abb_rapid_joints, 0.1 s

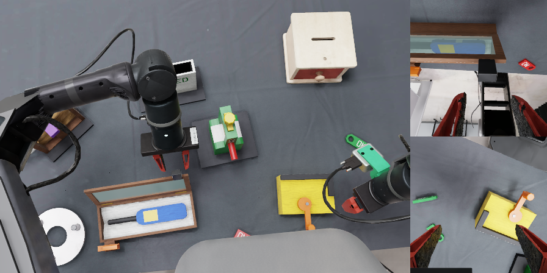R joints 40 119 -24 2 -91 77, 208 -271 187, -8 0 -100, -32 95 3, 98. L joints -37 158 -77 -24 93 -83, 317 114 190, -50 -2 -86, 3 -100 0, 40. Camera 211 64 921, 22 -3 -98, -12 -99 0
T_ROB_R: MoveAbsJ [40.0,118.7,-23.7,2.4,-90.8,76.7], vmax, fine, tool0;
T_ROB_R: g_MoveTo 97.6;
T_ROB_L: MoveAbsJ [-36.5,157.9,-76.7,-24.1,92.6,-82.7], vmax, fine, tool0;
T_ROB_L: g_MoveTo 39.9;

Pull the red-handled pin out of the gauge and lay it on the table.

T_ROB_R: MoveAbsJ [39.7,118.4,-23.3,2.1,-90.9,76.8], vmax, fine, tool0;
T_ROB_L: MoveAbsJ [-38.6,154.0,-68.5,-17.2,86.7,-86.1], vmax, fine, tool0;
T_ROB_L: g_MoveTo 40.4;
